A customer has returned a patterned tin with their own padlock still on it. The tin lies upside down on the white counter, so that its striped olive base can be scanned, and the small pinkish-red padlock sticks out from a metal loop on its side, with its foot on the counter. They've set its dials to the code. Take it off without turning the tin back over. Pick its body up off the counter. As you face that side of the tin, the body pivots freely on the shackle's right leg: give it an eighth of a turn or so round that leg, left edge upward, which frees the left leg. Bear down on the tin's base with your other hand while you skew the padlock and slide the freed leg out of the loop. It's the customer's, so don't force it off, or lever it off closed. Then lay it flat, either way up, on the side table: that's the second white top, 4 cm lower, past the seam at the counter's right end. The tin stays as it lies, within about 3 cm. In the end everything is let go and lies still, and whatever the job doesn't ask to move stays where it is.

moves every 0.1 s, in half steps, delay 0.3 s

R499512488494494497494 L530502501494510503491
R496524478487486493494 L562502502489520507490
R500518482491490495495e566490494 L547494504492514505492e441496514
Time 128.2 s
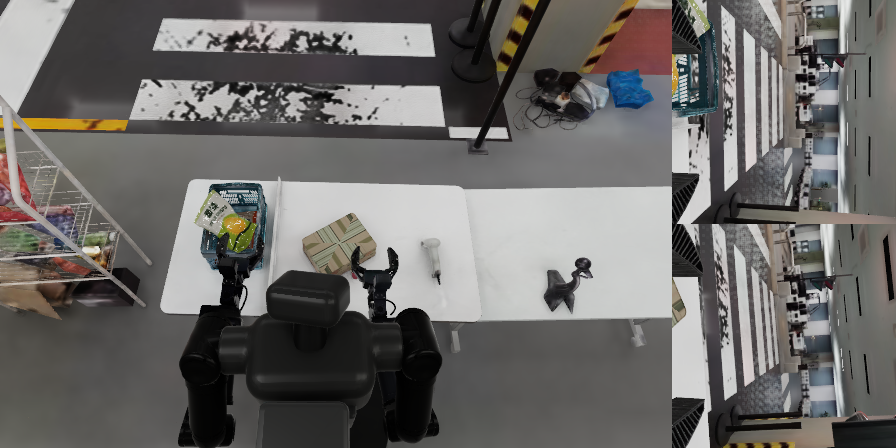C561 R528820411500503600600509500097e543792267 L420803414506508599600502493097e416791265

R500518482491490495490e580488498 L549494503492514505484e430494521
R488526477485482493492 L567506504487522509486
R492528475485484493494 L571500505489522507490
R495530472485484493489e568478500 L569500506488522505483
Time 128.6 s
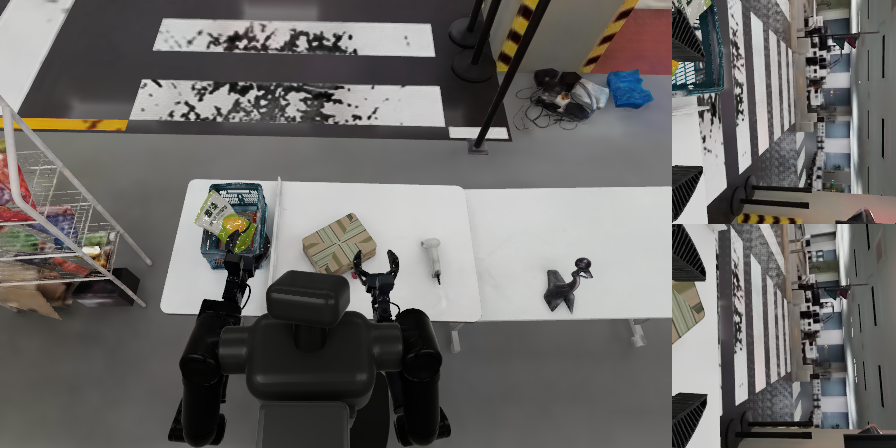C561 R528824408492510599600505507090e551790266 L430805415516517597598505483085e409791267

R497536468483480492491e577474503 L575508505486524505486e463506552
R493532471485480491493 L567504506489522507490e467506551
R493534473483482492489 L565508506489522509483
R493540473481482492491 L571514505489524507486
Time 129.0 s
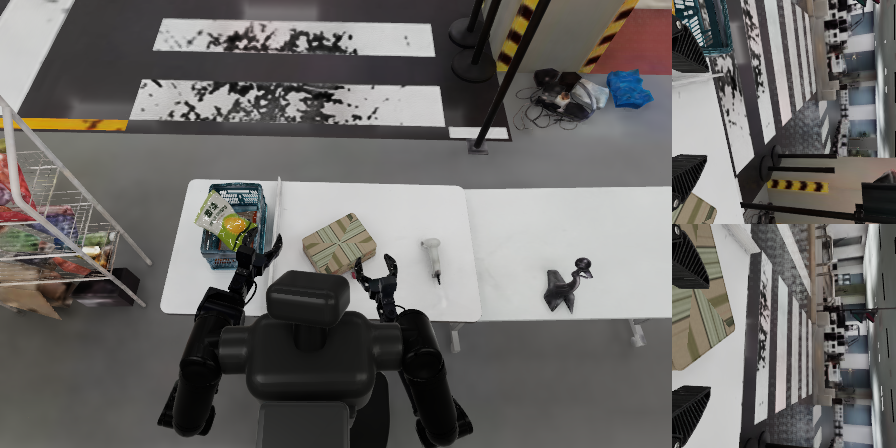C561 R527831402480523595598502520078e563786265 L444807415531528591594507466065e402792275

R496534476485484491493 L563514506490522505490
R494538474485482491489 L559524506487520507483
R492544475483480492490 L563530506485522509486
R494540478485482493493 L561526506489522507490
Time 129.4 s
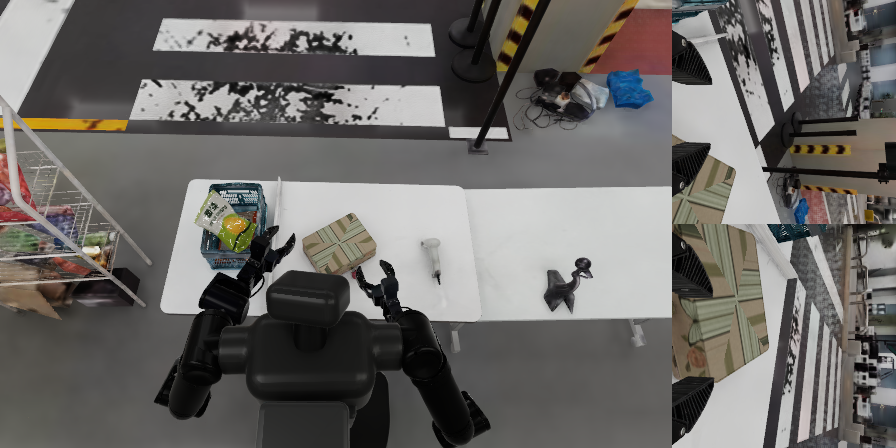C561 R525839397470535589595499532067e572783266 L457810416543537582587508451050e398794287

R491540487485484493489 L553532507489520507483
R491548489485486493491 L549538505489518507486
R489542493489486493493 L543534504490516505490
R491536493491490495500 L532530503492514505500
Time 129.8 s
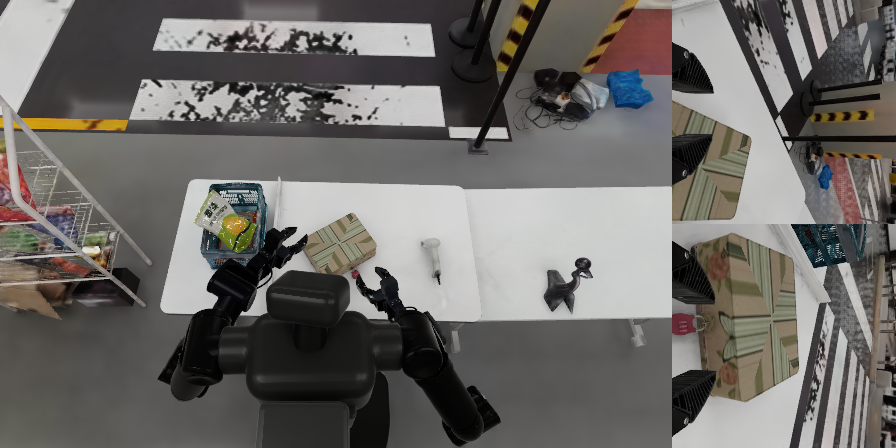C561 R524848392461547579590499544057e578782269 L468817417552548571578507438033e397795299

R496518498496494496500 L516516502494508503500
R494518503496496498500 L506506501
R495520507
R492522505498498498500
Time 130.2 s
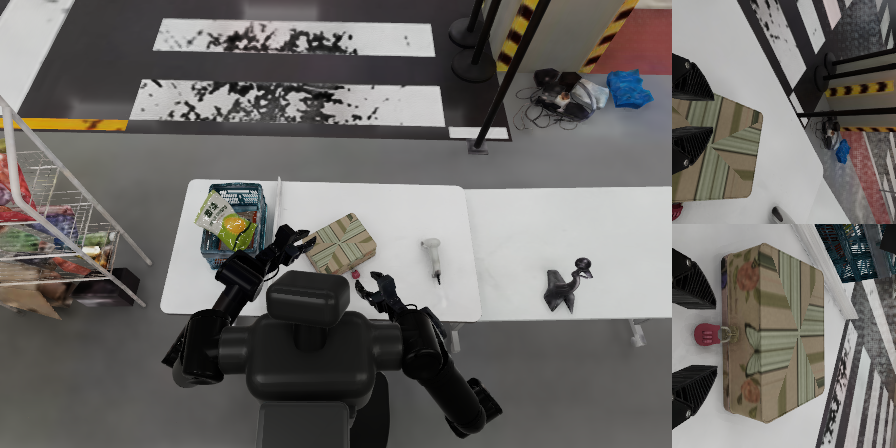C561 R522854391457553573586499551050e579783273 L475822418556553563572506431023e397795306

R492518505
R494514505498498500500
R494514505498498500500
R494514505498498498500
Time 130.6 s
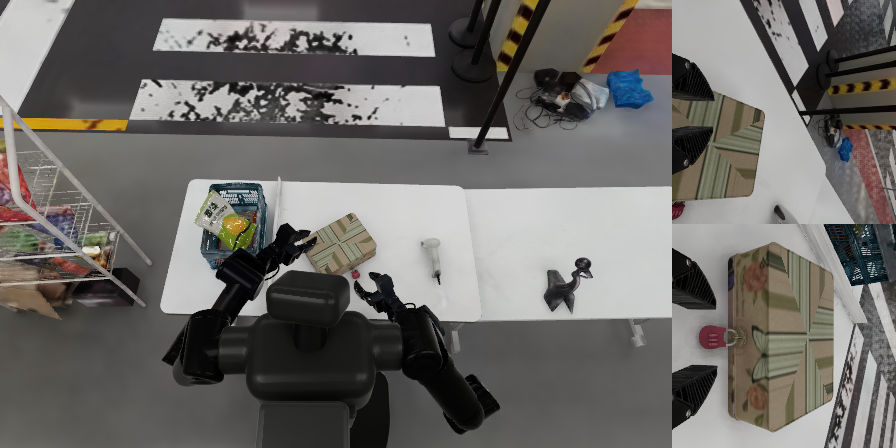C561 R521858392457555572585499552050e579784275 L475822418557553563572506431023e397795307

R494514505
R498508502
hold
hold
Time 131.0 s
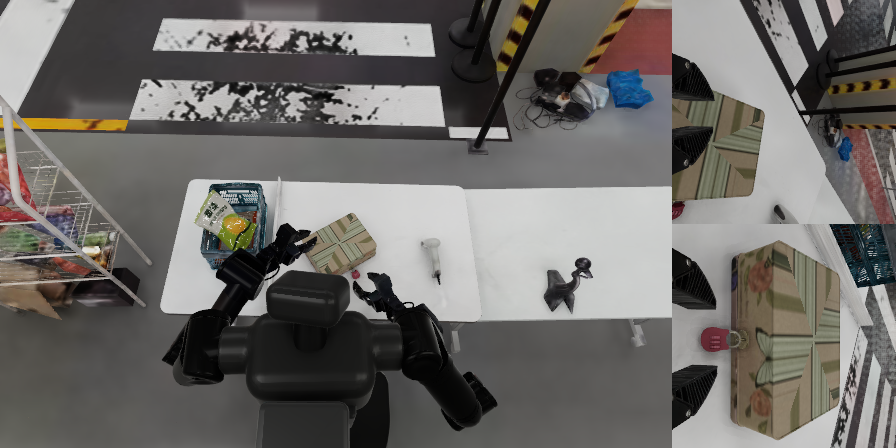C561 R520861393456556570585500553050e578785277 L475822418557553563572506431023e398795307

hold
R493514511 L516524502496508502491
R488526519 L535548507491516507491
R492520517 L525540508493512507493
R492520519 L523538510494512505492
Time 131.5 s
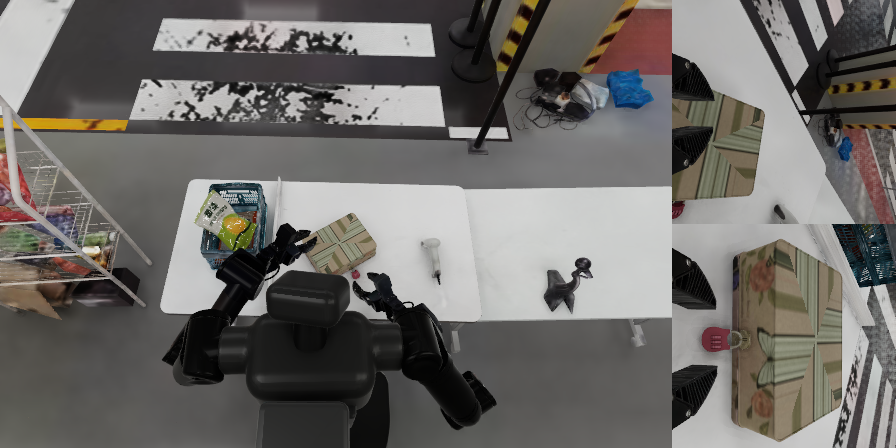C561 R519862393456556570585499553050e577786278 L477824418558554561570505429021e398795309

R490522523 L525544508492512505493
R488520521500500502500 L521544508492510505500
R493510513 L513522505498506502500
R495510511 L507520505498504502500
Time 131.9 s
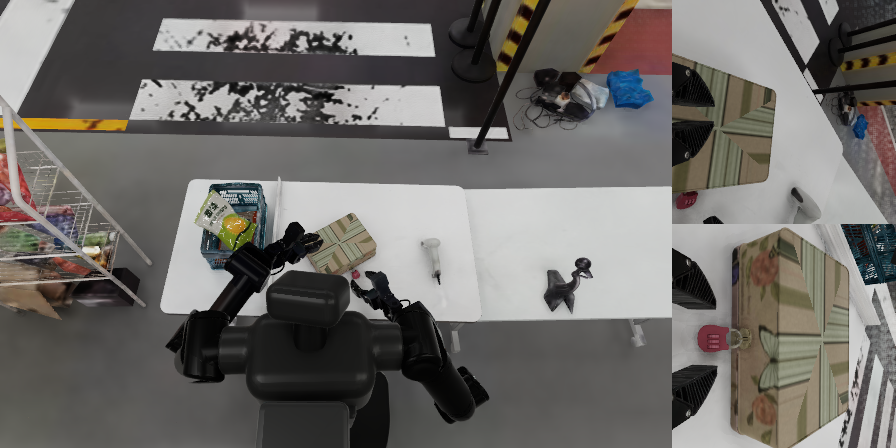C561 R517867397456556570585500553050e574789282 L482834419561560551563503422009e399794316

R493512511 L510522503498504502500
R493512511 L509522505498504502500
R493508511 L508518501498504502500
R495506509 L504514504498504502500
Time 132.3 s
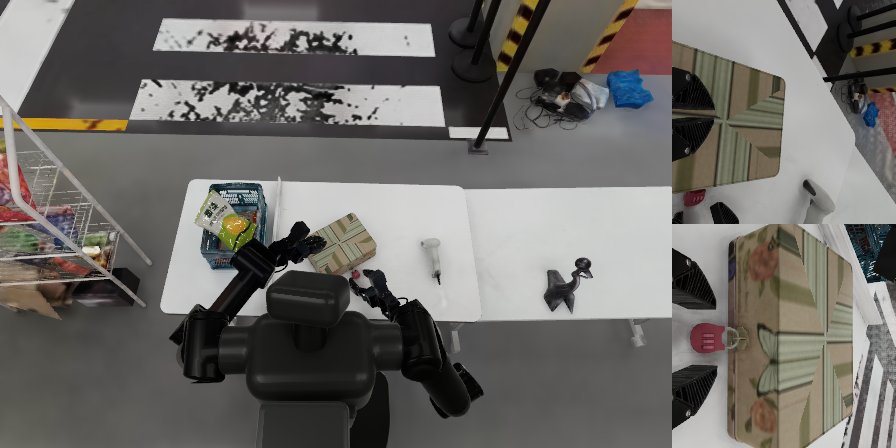C561 R516870399456556570585500553050e572791285 L485839420562562548560502420007e400794320

R495506509 L508512503498504500494
R495508509 L506512503500502500494
R495506509 L504512502500502502500
R495506509 L504512502
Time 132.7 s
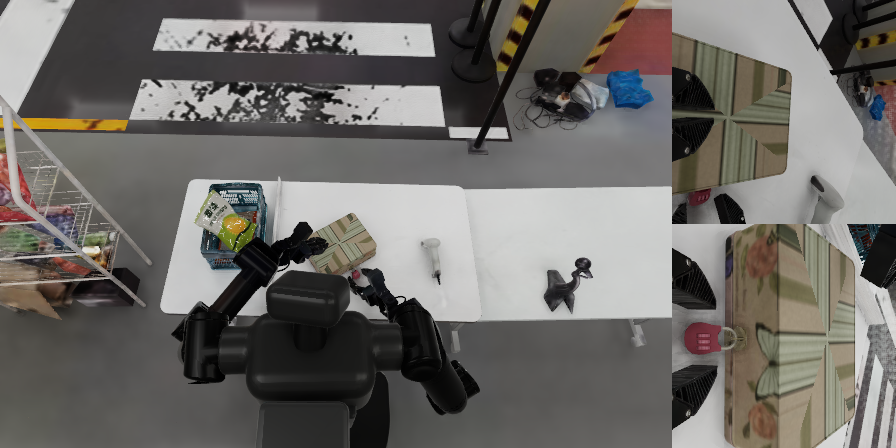C561 R515871401456556570585500553050e571792287 L487842420563564544557501418003e401793322

R496504504 L502504504
hold
hold
hold
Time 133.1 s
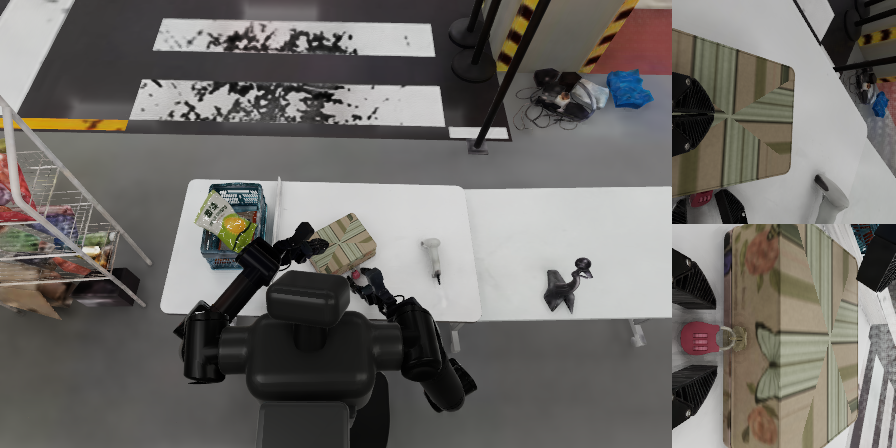C561 R514873402456556570585500553050e570793288 L488844420563564544556501417000e402793323

R500498502500500500467
R500498502500502500467
R500500500500502500476
R500498500500500500488
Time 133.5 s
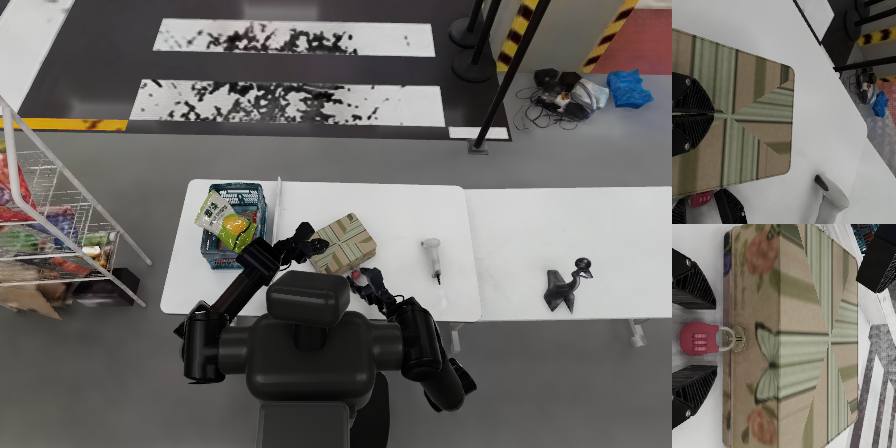C561 R514873402456556570585500553042e569793288 L488844420563564544556501417000e402793323

R500498500500500500488
R500500500500500500488
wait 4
R502500500496500498490
R502498498491500495490
R502494500487498491490
R502494500485498489490
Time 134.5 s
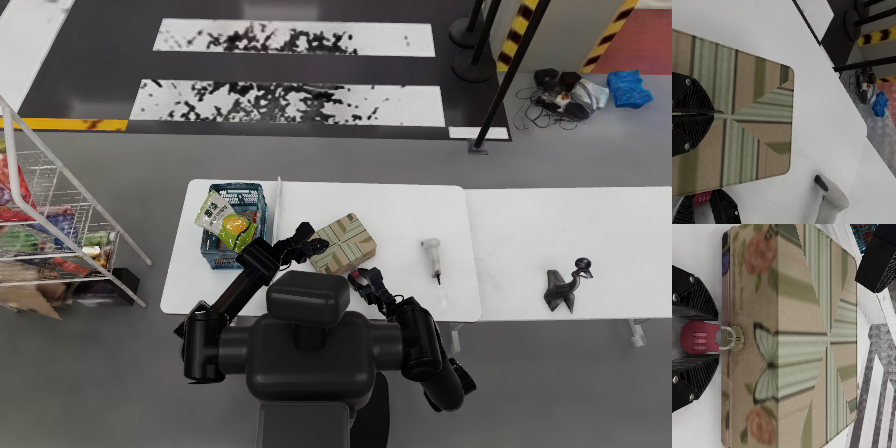C561 R514873402456557570585501553030e570793288 L488844420563564544556501417000e402793323

R502492500483496488490 L504500502
R500490498481496486490 L508500503
R500488498477496486490 L515502507
R500488500475494488490 L517504508
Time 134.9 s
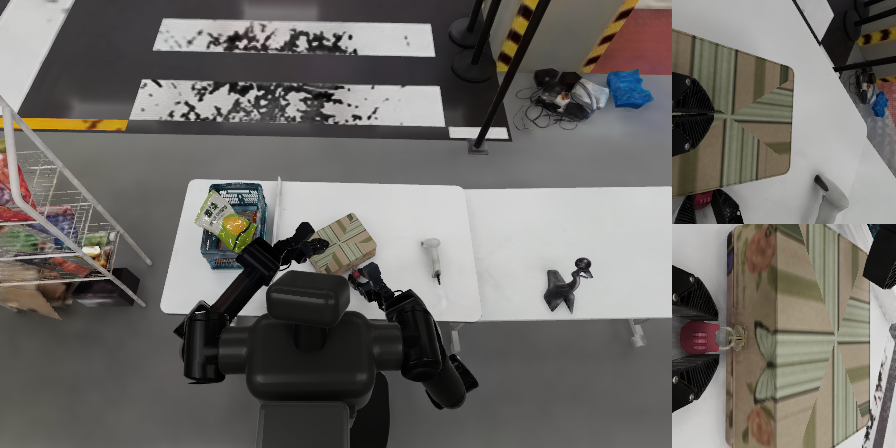C561 R515872402460567562584500554030e571793292 L487844420563564544556501417000e403793323

R500486502474494496490 L521504510
R498486502472494505490 L525504512
R500488504473494509490 L527506511
R505488508473496511490 L527506513
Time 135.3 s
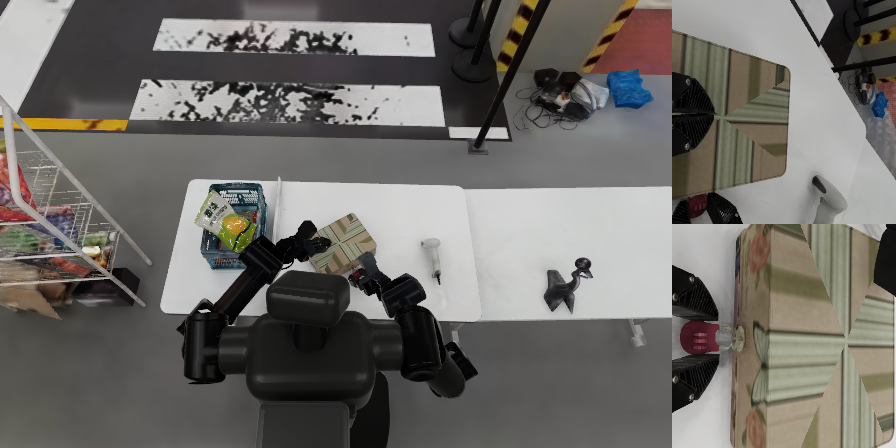C561 R515871401463580547583505556030e572793300 L490844422563564544557501418000e405793325

R507490509475496512490 L525508514498502500500
R507490509477496516490 L525510512
R509492507480498520490 L521512510
R509494505482498522490 L523514508e508492519
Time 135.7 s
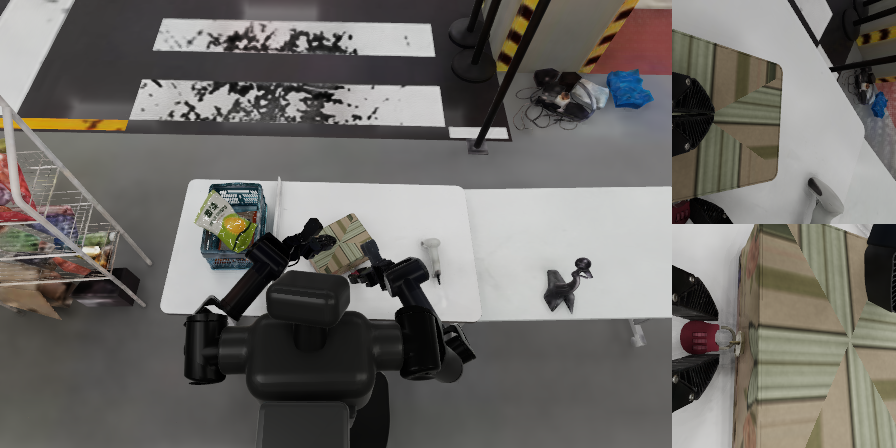C561 R514869400454584529579524557030e573792311 L495845425563564544556501417000e409793329

R509494505482498522490 L519514508e504492520
R509496505484498524490 L513514507
R507496505484498524490 L510516503
R506498503484498522490 L510516501
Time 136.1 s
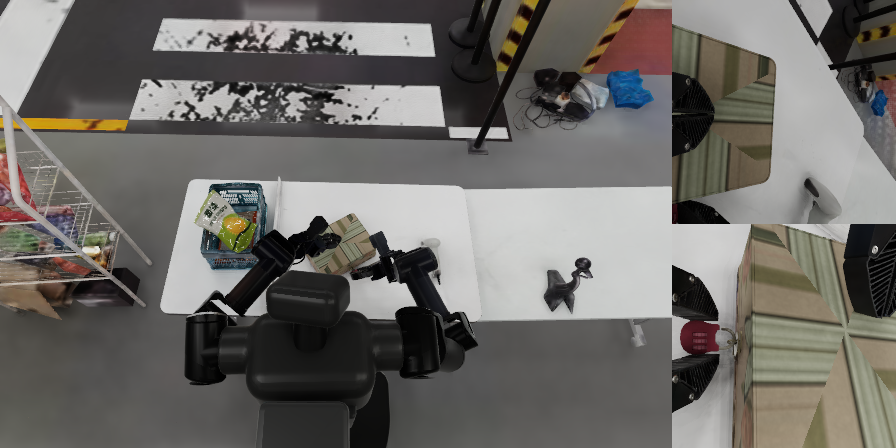C561 R515868400440579515572544554030e575790320 L499847428563564543556501417000e412792332

R504498504491500513490 L506512499
R504500502491500515490 L506510499
R502496500486498521490 L506510499e493492511
R506498503486498519490 L504512498e489492511
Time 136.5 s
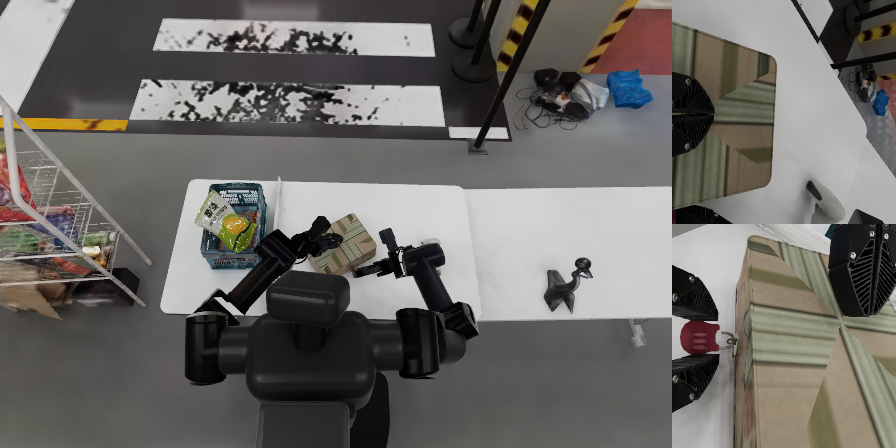C561 R516868401429570508564559550030e575787326 L501850428563564543556501417000e413792334

R503498506488498517490 L498512500
R502500502489498513490 L502510498
R502500502491500511490 L502510496
R500498502497500506490 L501510494
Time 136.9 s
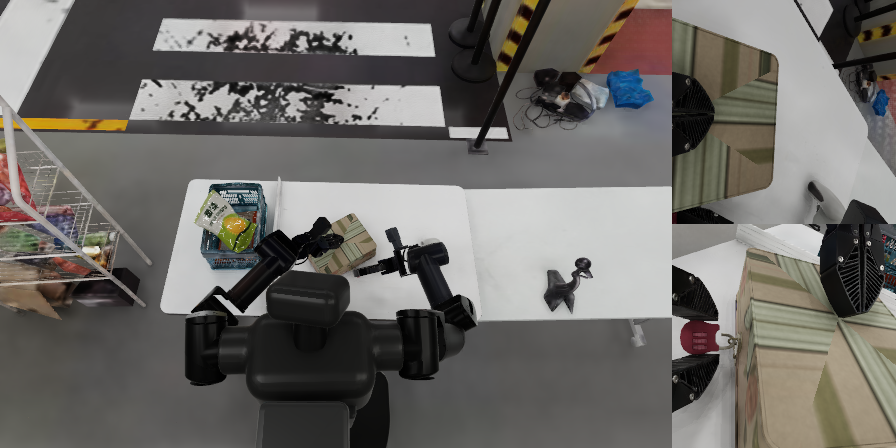C561 R516867401419558501553572545030e574786331 L501852429563564543556501417000e412791335

L501508494
L499508494
L499508494
L499508494
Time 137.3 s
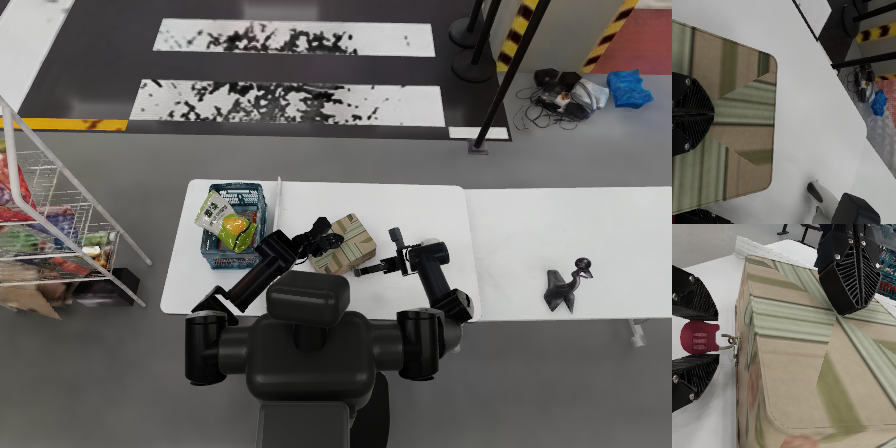C561 R516867401416555499549576543030e573785335 L501852429564564544556501417000e412791335

L499508494
L499508494
L499508494
L500508496
L500506496
L497508494
L497508494
L497506494
L497506494
R500500500498506500490 L497508494
R500500500496510502490 L497508494
R500502498496516504490 L498506496
R498502498495520507490 L498506496
R496502496493526509490 L497506494
R498502496491530509490 L497506494
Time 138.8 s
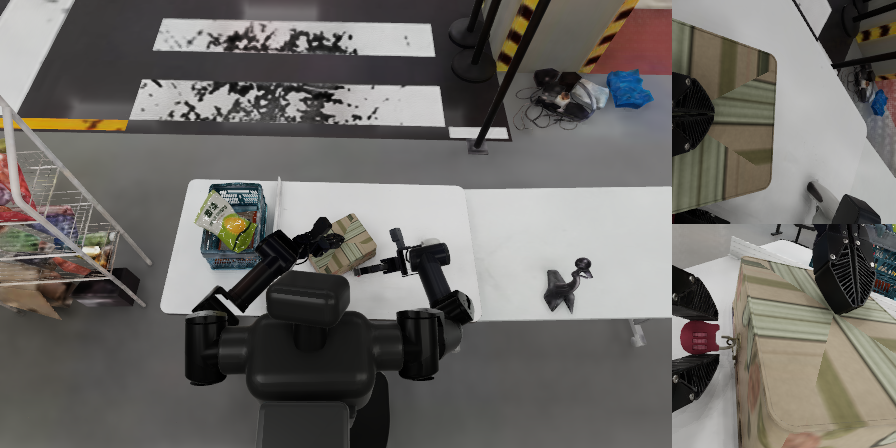C561 R516867401416554503551577538030e573786332 L502852429564564544556501417000e413791335

R498500496491532509490 L498506496
R498500496491532509490 L498506496
R500500498489532511490 L498506496
R498500498487532511490 L498506496
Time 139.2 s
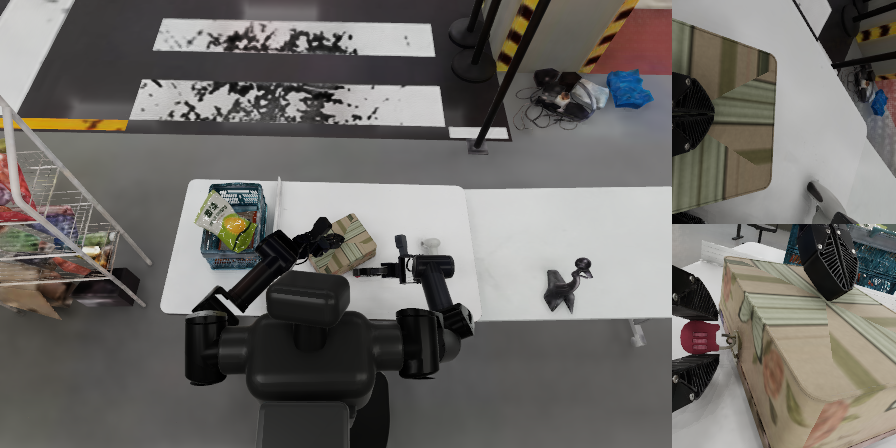C561 R515867401415549517552582523030e572790324 L502852429564564544556501417000e413791335

R498500498487534511490 L498506496
R498498498489534511490 L498506496
R500500498487532509490 L498506496
R500498500487532509490 L498506496
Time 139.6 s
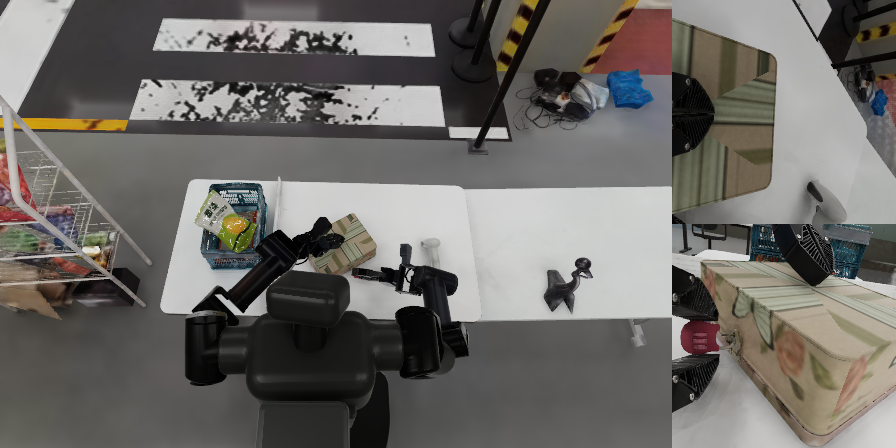C561 R514867401417546532549587504030e567794314 L502852429564564544556501417000e413791335

R500498500487532509490 L498506496
R500498500485532507490 L498506496
R500496500485532507490e467508453 L498506496
R500496500485532509490e473504450 L498506496
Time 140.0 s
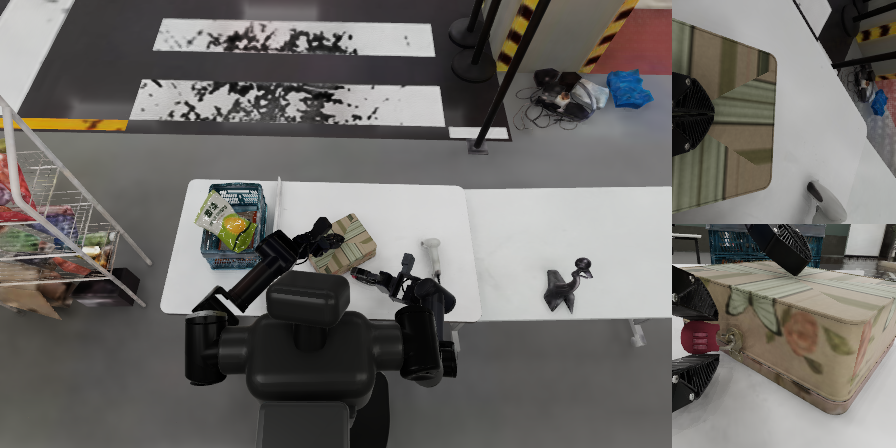C561 R513867400423544546542589485030e559798305 L502852429564564544556501417000e413791335

R500500498483530508490 L498506496
R498500500482532506490 L498506496
R500498500482532506490 L498506496
R500498502483530508490e491494451 L498506496
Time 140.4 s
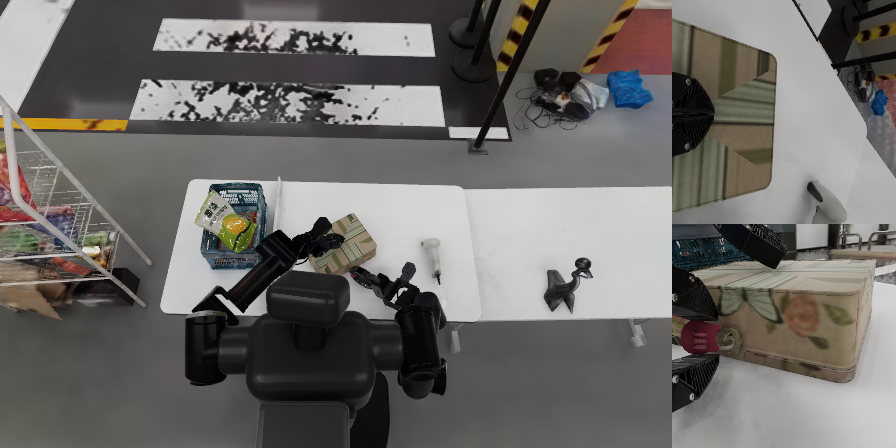C561 R512866401432547556532588466030e551799296 L502852429564564544556501417000e413791335

R502502500484526504490 L498506496
R502504500484522502490 L498506496
R498502500486518503490 L498506496
R498504498490514503490 L498506496
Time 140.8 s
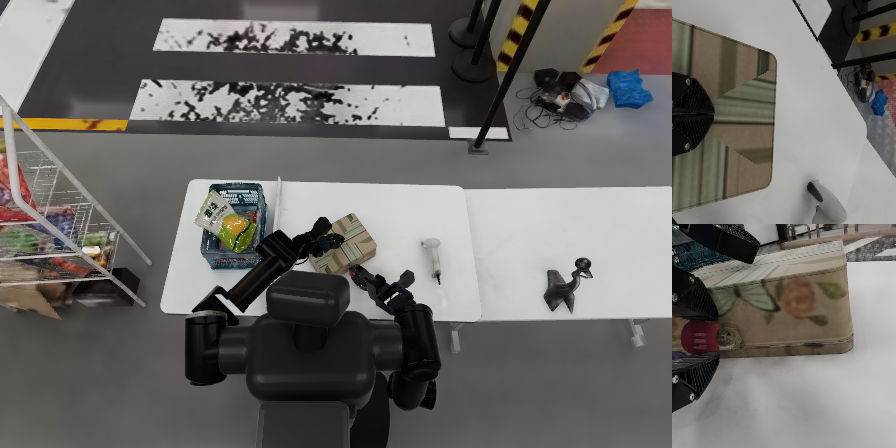C561 R513866402443552564520584449030e545799289 L502852429564564544556501417000e413791335

R502506500494508503490e517496490 L498506496
R506508501e528498499 L498506496
R506508499 L498506496
R502506498 L498506496
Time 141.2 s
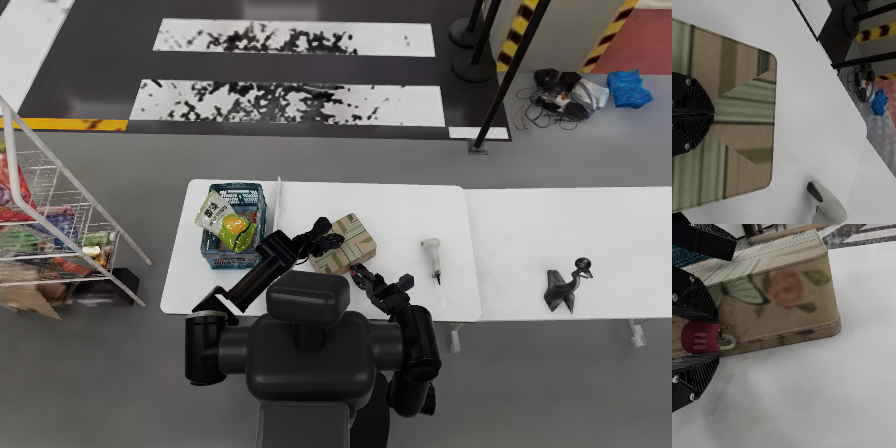C561 R513866403449555566512581442030e545798285 L502852429564564544556501417000e413791335

L498506496
L498506496
L498506496
L498506496
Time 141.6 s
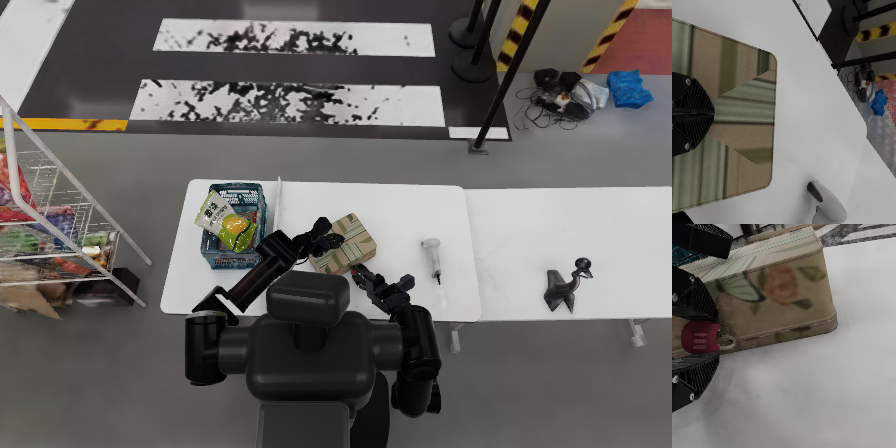C561 R514867403449556565512580441030e548798284 L502852429564564544556501417000e413791335

L498506496
L498506496
L498506496
L498506496
L498506496
L498506496
L498506496
R514494495498502500490 L498506496
R527486489496502498490 L498506496
R549474487495502492490 L495494494
R559464490493504491490e558484474 L495482494
R544472496495504494490e565484482 L498480498
R537476492493500491490 L498472502
R545470492489500489490 L494462503e476492506
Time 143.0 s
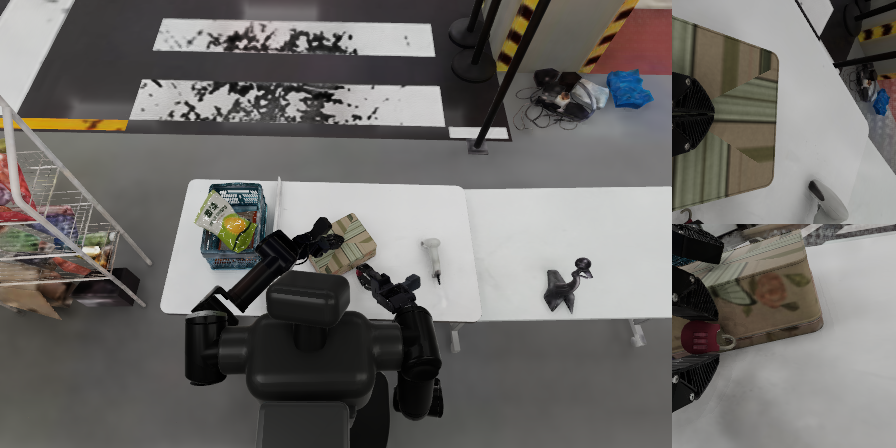C561 R523861402452559565512577438030e551797282 L501852427563565542556500417000e412791335

R564458502493504487490e547482489 L492458505e473490507
R542474500495504492490e547482491 L497466508
R538478494493502491490 L498466504
R549476491489504489490 L492466499
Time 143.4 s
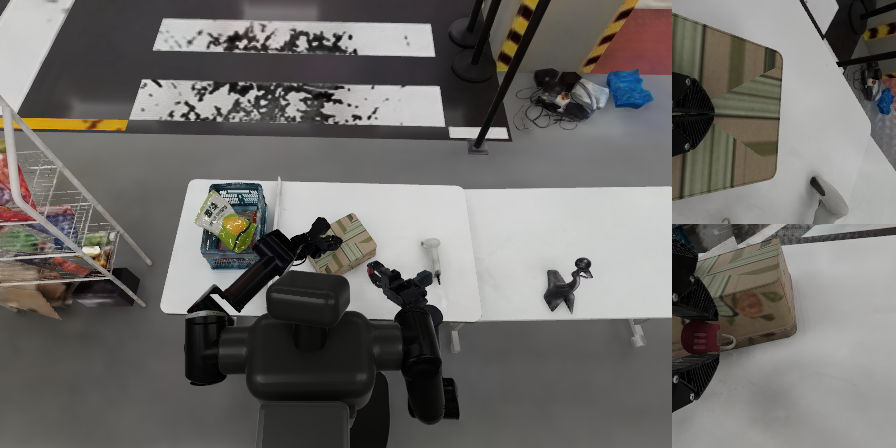C561 R533855402458566562516573433030e560794280 L499849426562566542556500417000e409790335

R568464500491506487490 L488464499
R546474500493504491490e534486499 L492472503
R546478498493504491490e536484501 L490474501
R555480489489502487490 L487472495
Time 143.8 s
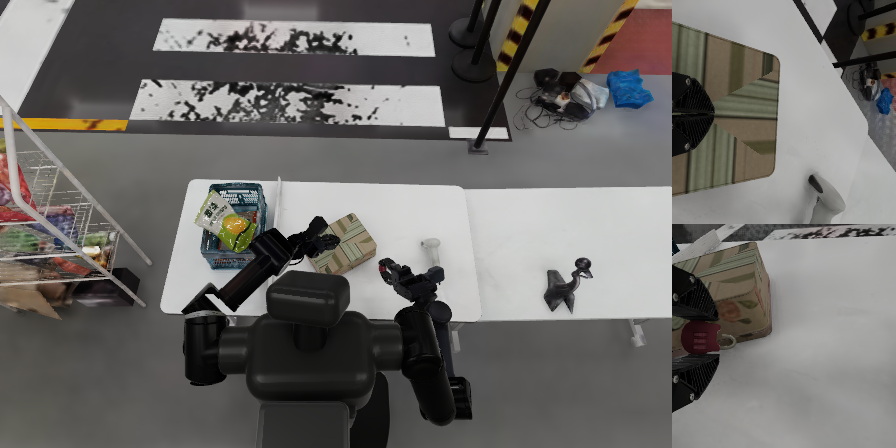C561 R543851400464573558519566428030e567792279 L497845424563566542555500417000e405789334

R570474493489504485490 L484470496
R550480499495504490490 L490474501
R548482497495504490490 L492478501
R562482492489506487490 L492480499
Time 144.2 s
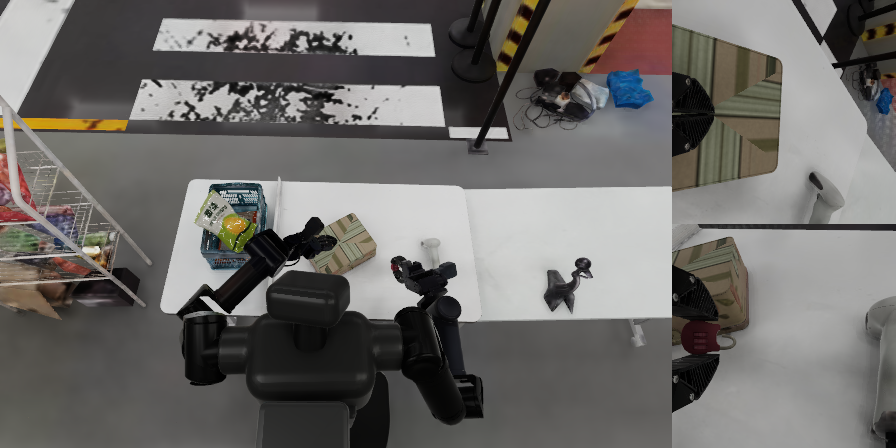C561 R554847399472580553522559422030e573789280 L494842422563566542555500417000e402789333

R576478493489506485490 L488480499
R548482499495504490490 L494480503
R550488497495504490490 L501482506
R561490490489504489490 L503484508
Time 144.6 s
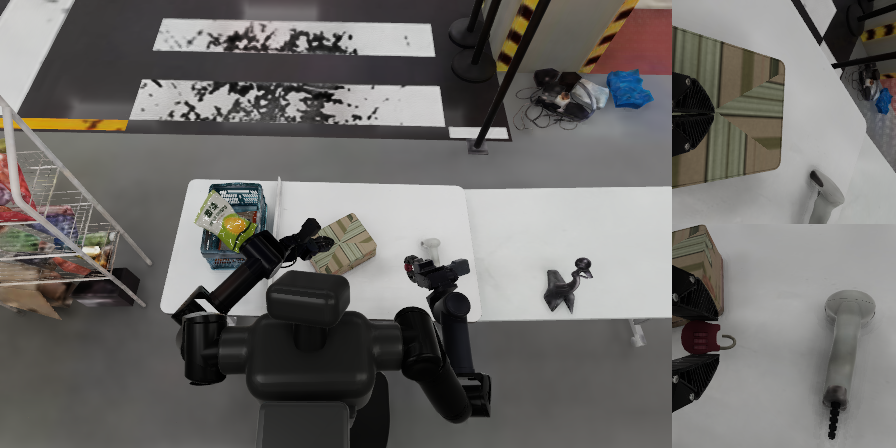C561 R565844398480586548524551418030e577787281 L491841420563566542556500417000e400789331

R577488491489506487490 L503486508
R554492495493506491490 L503484510
R554496493493506491490 L503488508
R565498488491504487490 L502492504
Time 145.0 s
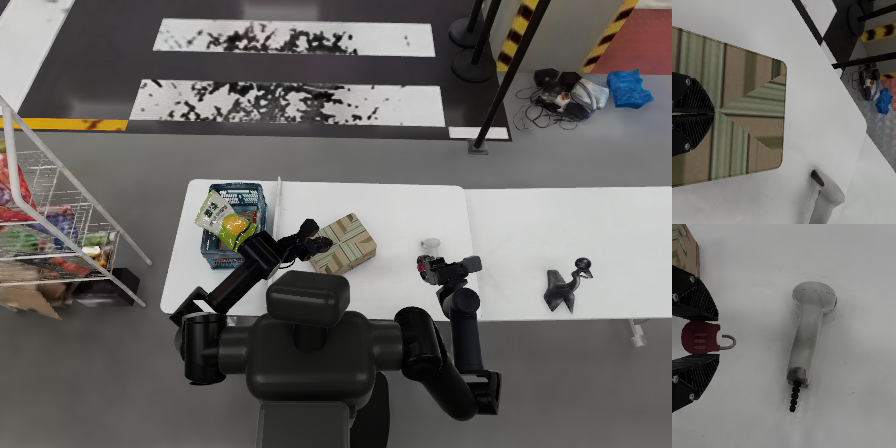C561 R577841396488590543525544414030e582785283 L491841420563565542556500417000e399789330

R577496489489506485490 L502494504
R551498491491504491490e533476507 L500496502
R552500493493504493490e535472507
R563508484489504489490
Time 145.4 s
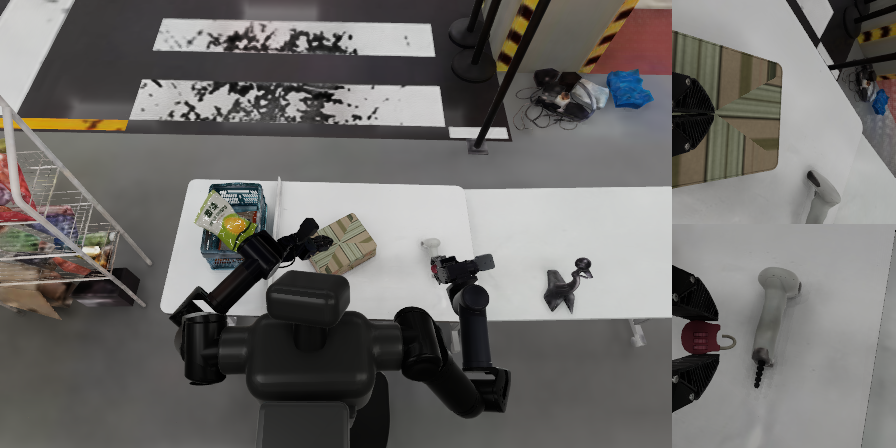C561 R589841394497593537525536410030e586782284 L491839421563565543556500417000e399789330

R575512481487506487490
R551506487493504491490
R553506491493504491490
R563514486491504489490e531470509
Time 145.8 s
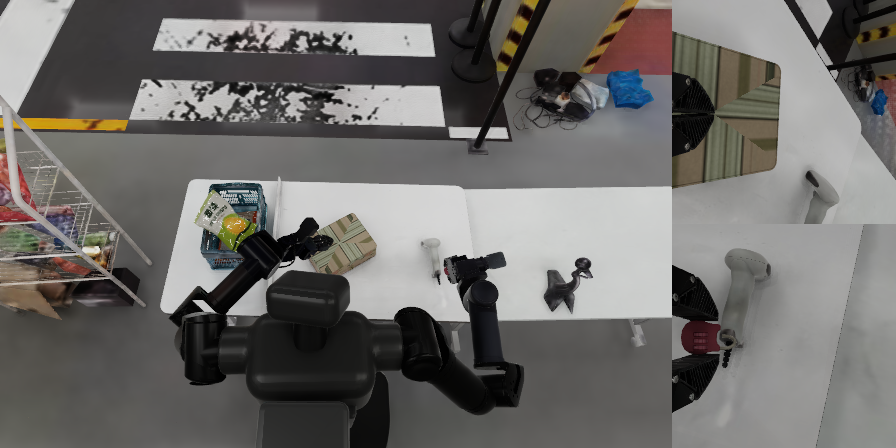C561 R600842392504595531524529407030e592777286 L491839421563564543556501417000e399789330

R575516483489506487490e535464513
R549514483491502493490
R547518486491502493490
R559524484491504491490
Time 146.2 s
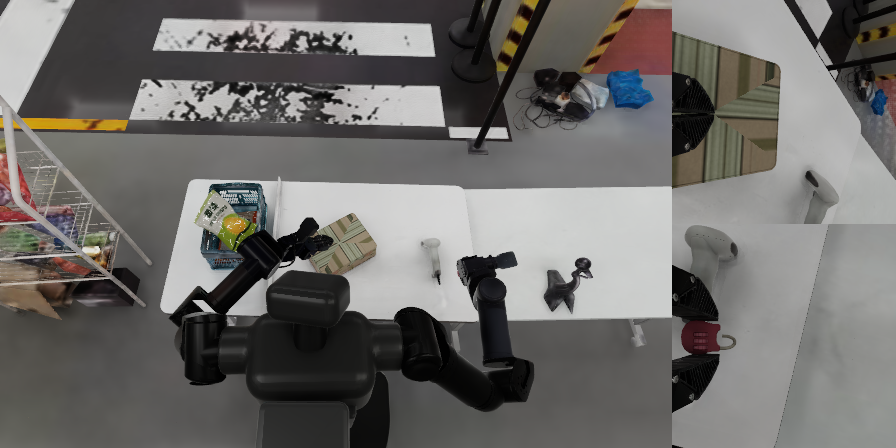C561 R613843390512596526523522405030e596773288 L491839421563564543556501417000e399789330

R569526485491504489490
R545518490493502493490
R545522490493504493490
R555530489491504491490
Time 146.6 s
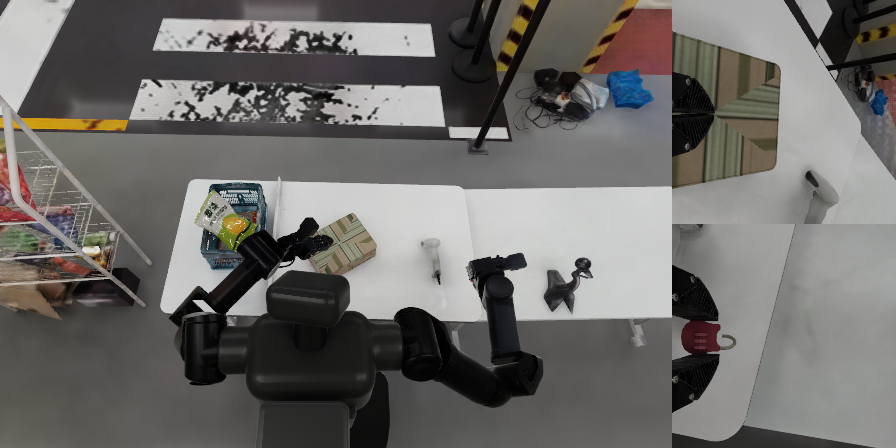C561 R624848387518596520522516404030e600770291 L491839421563564543556501417000e399789330

R563536486491504491490e513488529
R541524492495502494490
R539530490493502495490
R547542491493502493490
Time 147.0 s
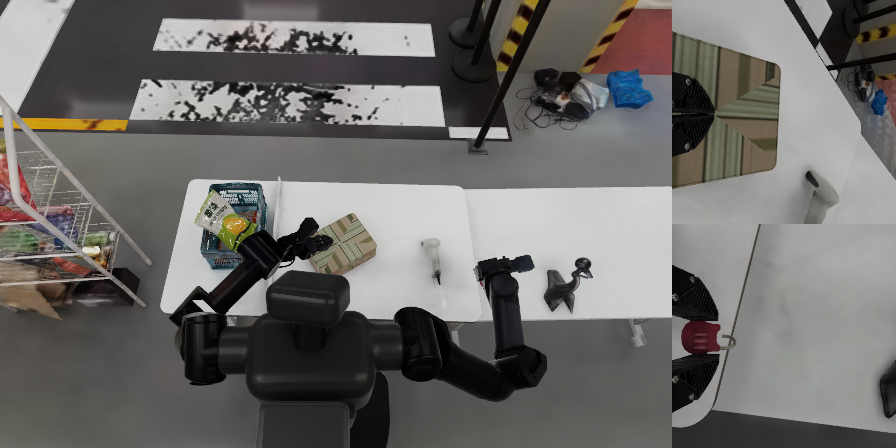C561 R634853386523596515520510403030e601769295 L491839421563564543556501417000e399789330

R555550489491504491490
R535534491493502495490
R528538495496500496490
R534552495496502496490
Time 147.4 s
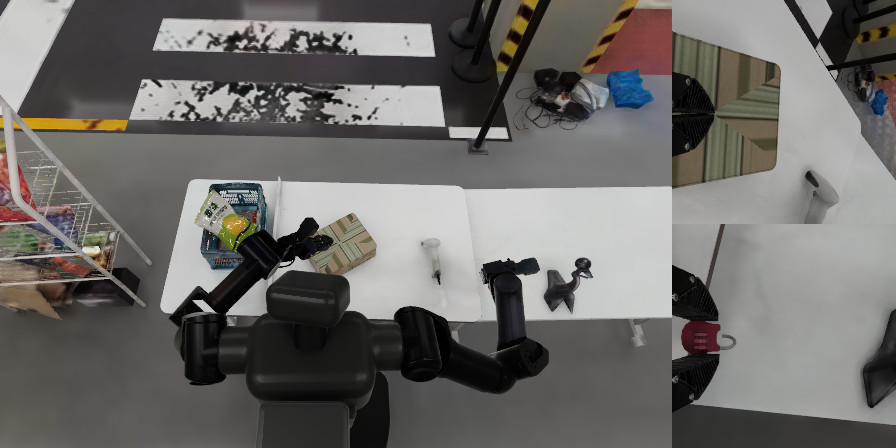C561 R643861384528595510518505402030e602769301 L491839421563564543556501417000e399789330

R533560491496504496490
R520542496
R512536497496500498490
R510538499
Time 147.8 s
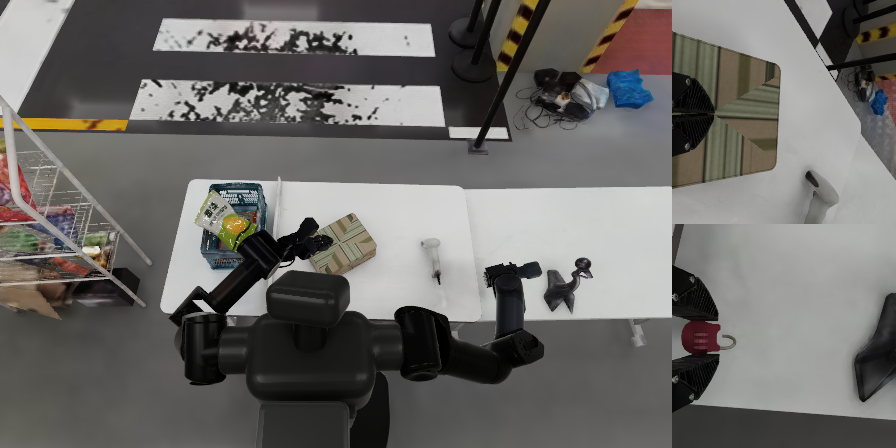C561 R650871383531595507517502401030e600771308 L491839421563564543556501417000e399789330

R506538499
R504530498
R504524498
R502514498
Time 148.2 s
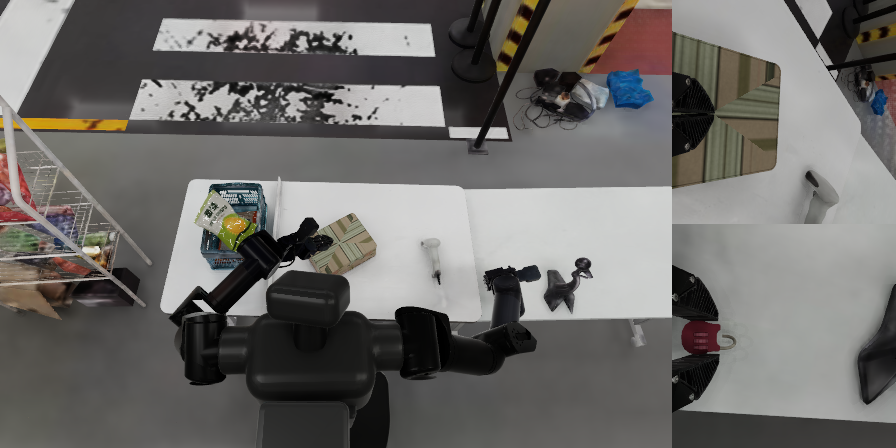C561 R652878382532595506517500401030e597773314 L491839421563564543556501417000e399789330

R500512500
R500514500
R498516498
R498516498
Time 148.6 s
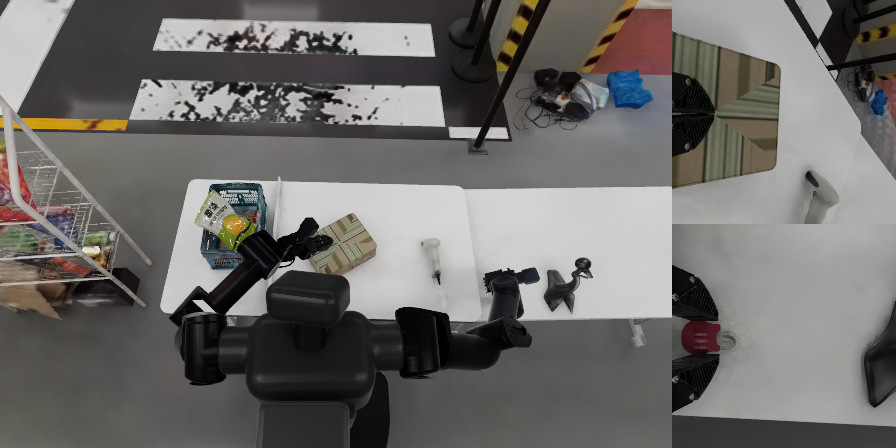C561 R653881382532595506517500401030e596774318 L491839421563564543556501417000e399789330

R498516500
R498512500
R498504500
hold
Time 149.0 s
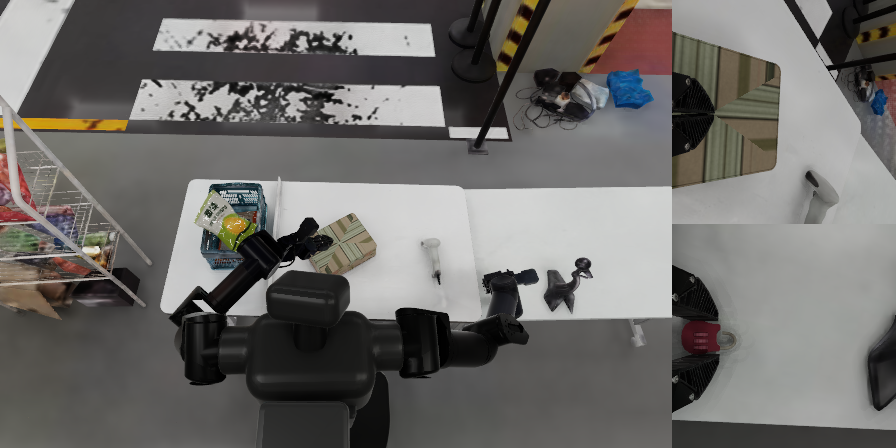C561 R653885382532595506517500401030e595774321 L491839421563564543556501417000e399789330

hold
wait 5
R500502498500500498518
R500502498500500498518
R500502498500502500515
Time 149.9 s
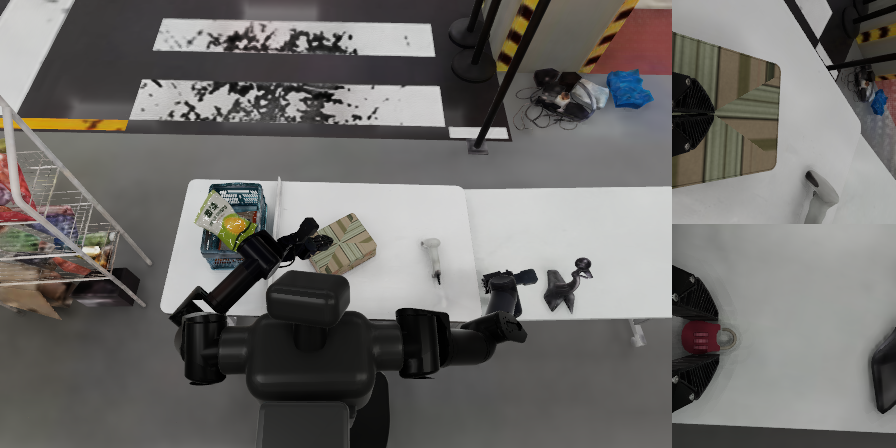C561 R653885382532595506517500401030e594774322 L491839421563564543556501417000e399789330

R502500500500502500506
hold
hold
hold
